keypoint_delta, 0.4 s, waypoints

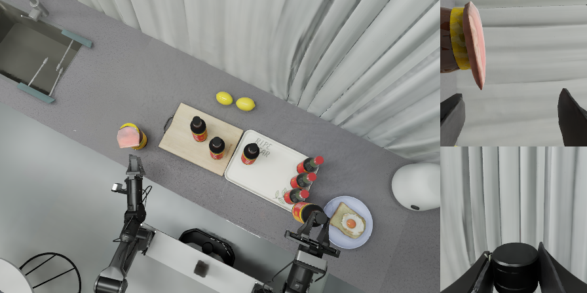R 266 857 -11, 35 -15 92, 94 1 -35, 30. L -330 1213 210, -3 -9 100, 11 -99 -8, 73. Camera 1418, 0 98 21, 100 0 0

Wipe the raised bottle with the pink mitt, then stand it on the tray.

R501499502529498489472497510 L490527507487527509492519490
